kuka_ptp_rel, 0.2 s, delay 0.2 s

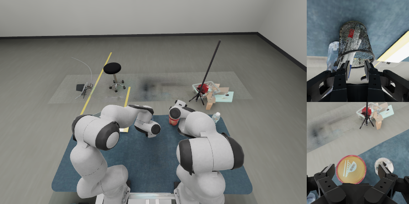R joints -43 -10 44 -145 -69 172 53, 547 -213 250, 62 -23 -75, -45 -89 -10, 85. L joints 19 11 -47 -142 92 142 14, 489 66 134, 59 27 -76, -31 95 10, 30. Camera -125 -25 1141, 65 3 -76, 3 -100 -1

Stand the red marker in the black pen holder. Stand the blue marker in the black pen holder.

R: GRIP(84.9)
L: PTP_REL {A1 0.26, A2 -9.58, A3 -2.24, A4 -3.27, A5 -12.02, A6 4.34, A7 7.21}
L: GRIP(59.6)
